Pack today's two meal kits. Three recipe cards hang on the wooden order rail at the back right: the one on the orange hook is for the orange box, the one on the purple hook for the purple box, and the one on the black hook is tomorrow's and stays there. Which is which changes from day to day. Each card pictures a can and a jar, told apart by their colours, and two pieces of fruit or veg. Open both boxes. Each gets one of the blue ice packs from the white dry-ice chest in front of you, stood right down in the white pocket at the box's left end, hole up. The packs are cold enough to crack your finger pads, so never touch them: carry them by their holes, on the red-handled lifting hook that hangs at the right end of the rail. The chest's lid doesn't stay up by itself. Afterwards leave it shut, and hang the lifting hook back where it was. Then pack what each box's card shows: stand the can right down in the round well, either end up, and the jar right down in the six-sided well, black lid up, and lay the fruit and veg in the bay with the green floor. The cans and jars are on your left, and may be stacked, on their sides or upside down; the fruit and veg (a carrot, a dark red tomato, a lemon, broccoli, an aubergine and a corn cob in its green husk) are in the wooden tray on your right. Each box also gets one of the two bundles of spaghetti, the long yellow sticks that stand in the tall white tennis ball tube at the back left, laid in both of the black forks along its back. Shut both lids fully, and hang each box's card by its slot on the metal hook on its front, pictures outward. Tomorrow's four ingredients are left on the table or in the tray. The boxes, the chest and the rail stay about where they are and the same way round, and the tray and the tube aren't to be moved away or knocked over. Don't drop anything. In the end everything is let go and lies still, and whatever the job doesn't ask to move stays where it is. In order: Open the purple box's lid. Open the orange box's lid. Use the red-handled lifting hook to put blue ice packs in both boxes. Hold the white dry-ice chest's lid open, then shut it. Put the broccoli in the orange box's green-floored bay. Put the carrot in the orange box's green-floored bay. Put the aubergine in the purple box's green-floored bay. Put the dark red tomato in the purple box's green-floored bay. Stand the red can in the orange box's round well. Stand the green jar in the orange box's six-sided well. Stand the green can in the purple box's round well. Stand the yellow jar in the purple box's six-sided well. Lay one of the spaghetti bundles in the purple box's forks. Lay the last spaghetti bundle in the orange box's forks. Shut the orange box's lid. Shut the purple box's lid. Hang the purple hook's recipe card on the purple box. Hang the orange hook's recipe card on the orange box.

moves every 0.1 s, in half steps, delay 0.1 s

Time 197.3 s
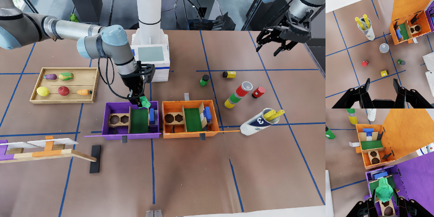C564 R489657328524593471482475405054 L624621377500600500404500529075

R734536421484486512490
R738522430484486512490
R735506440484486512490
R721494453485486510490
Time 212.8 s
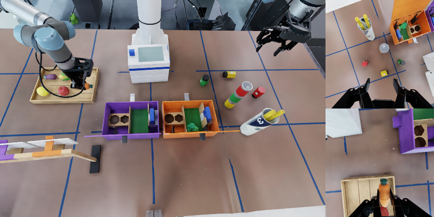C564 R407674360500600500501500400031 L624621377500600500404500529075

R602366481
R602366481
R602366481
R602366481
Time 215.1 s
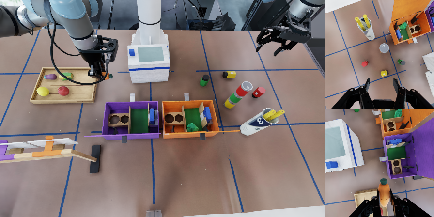C564 R445640350501600499492499400031 L624621377500600500404500529075

R708586416497558489490
R731590416497564487490
R684568437499550489490
R697568442499554487490
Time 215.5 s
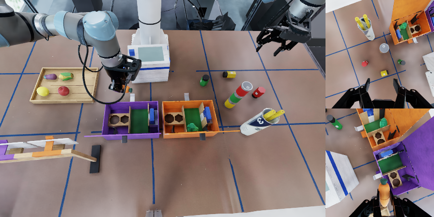C564 R469649340505600497469499405031 L624621377500600500404500529075

R710566450500558485490
R734566452501564482490
R753564457503570480490
R700548472502556484490
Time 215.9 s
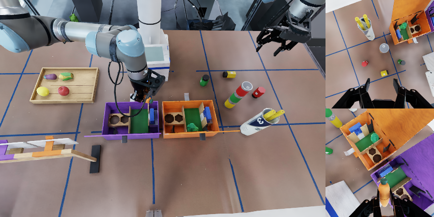C564 R494657333510599495447501415031 L624621377500600500404500529075

R700542480504556485490
R700536489505558483490
R706532495507560481490
R709526501507562481490
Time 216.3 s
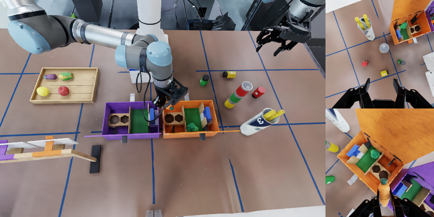C564 R519663329516599493428506431031 L624621377500600500404500529075

R698520509509560482490
R678514514509554482490
R651508517508548484490
R622504518507538487490
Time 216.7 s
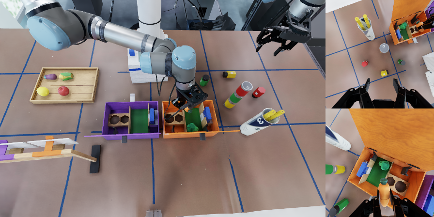C564 R543665330521597491414514451031 L624621377500600500404500529075

R587502517504528491490
R557500513503518495490
R533502509501510496490
R517502507501506498490
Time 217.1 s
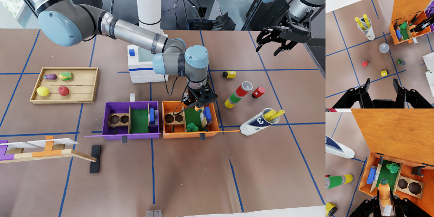C564 R554666331524597491409519463031 L624621377500600500404500529075

R509502504
R505502503
R503502503
R503502503
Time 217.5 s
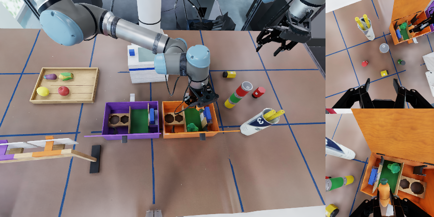C564 R556666331525596490409520465031 L624621377500600500404500529075

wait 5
R498504499
R500508500
R501520498
R501532498
R501540496
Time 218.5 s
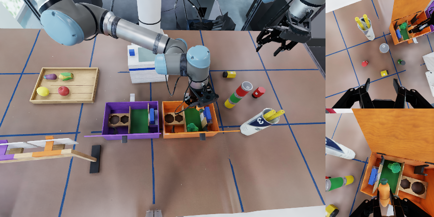C564 R556667332525596490409520465031 L624621377500600500404500529075

R501536496
R501538498
R501540498
R501544498
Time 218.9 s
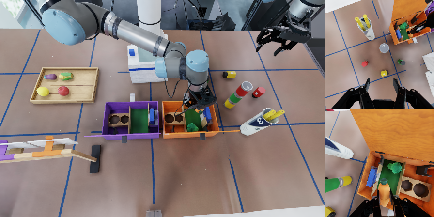C564 R556671331525596490409520465031 L624621377500600500404500529075

R501538498
R500540500
R500542500
R500544500
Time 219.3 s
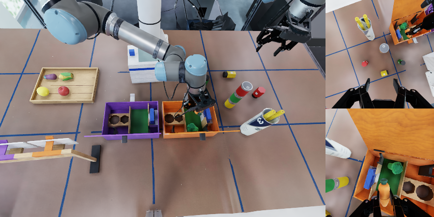C564 R556676331525596490409520465031 L624621377500600500404500529075

R500548500
R500536500
R500538500
R500538500
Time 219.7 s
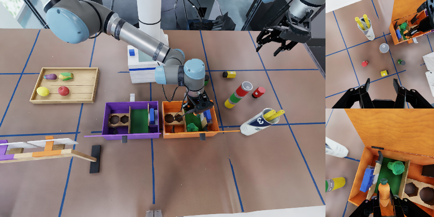C564 R556682331525596490409520465031 L624621377500600500404500529075

R500542500
R500546500
R500536500
R500526500
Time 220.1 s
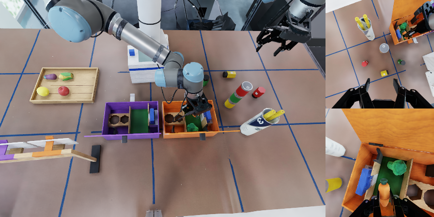C564 R556686331525596490409520465031 L624621377500600500404500529075

R500516500
R500508500500500500514
R500502500500500500508
R500500500500500500508
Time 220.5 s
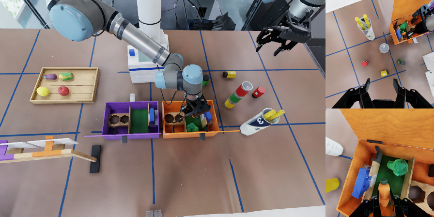C564 R556689331525596490409520465031 L624621377500600500404500529075

R500498500500500500508
R500466500500500500508
R500434500
R498406499
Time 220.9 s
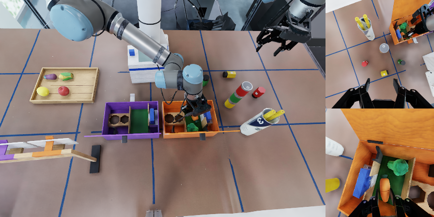C564 R557688331525596490409520465038 L624621377500600500404500529075

R493390496
R484390498
R477396500
R462404504500500500524
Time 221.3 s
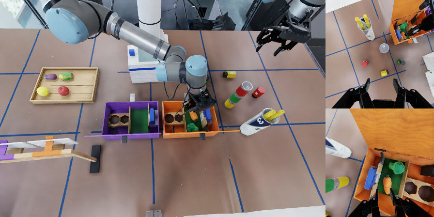C564 R557675332525596490409520465038 L624621377500600500404500529075

R448412507500500500524
R439414511500500500524
R433416511500500500524
R446438508500500500516
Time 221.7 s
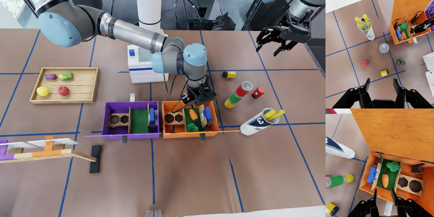C564 R552664333525596490409520464053 L624621377500600500404500529075

R459458506
R473478501
R484490500
R488496497
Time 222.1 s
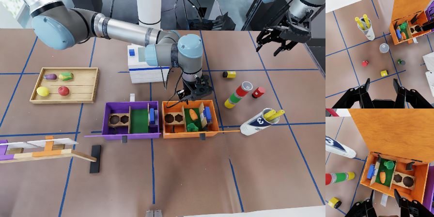C564 R548658334526596490409521464062 L624621377500600500404500529075

R492500498
R493502496
R497502497
hold
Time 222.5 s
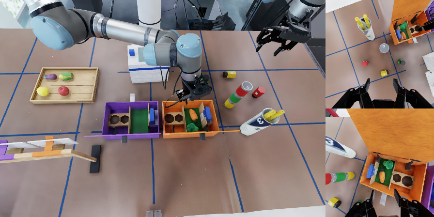C564 R547657334525596490409520464062 L624621377500600500404500529075

hold
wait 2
R492504498
R471510492500496500500
R435520481499490502500
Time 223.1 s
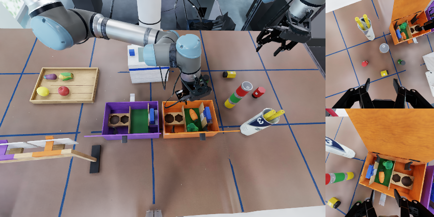C564 R546658333525596490409520465062 L624621377500600500404500529075

R388532470498482501500
R340542462495474503500
R292546457495466503500
R248544458493460502500
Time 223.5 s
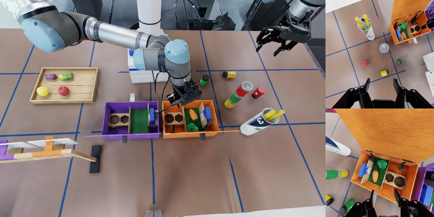C564 R534661330525596491411519459062 L624621377500600500404500529075

R295532469496468501500
R268522476496464501500
R243512488494462500500
R292504495496468501500
